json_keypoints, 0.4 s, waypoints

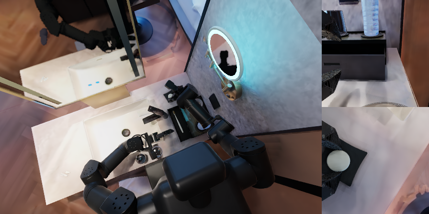R 493 -157 19, 28 20 -94, 59 -81 0, 42. L 238 -54 84, 0 -93 -37, 0 37 -93, 56. Camera 179 51 1207, 22 -8 -97, -36 -93 0
{"right": {"points": [459.3, -181.7, 131.7, 475.1, -132.2, 19.1, 511.6, -182.7, 19.3]}, "left": {"points": [237.5, 57.6, 129.1, 237.6, -39.5, 49.0, 237.7, -67.9, 119.4]}}

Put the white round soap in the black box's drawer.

{"right": {"points": [437.1, -172.4, 216.9, 455.6, -128.1, 104.2, 485.0, -168.4, 104.2]}, "left": {"points": [237.7, 57.4, 129.4, 237.7, -39.7, 49.3, 237.8, -68.1, 119.5]}}
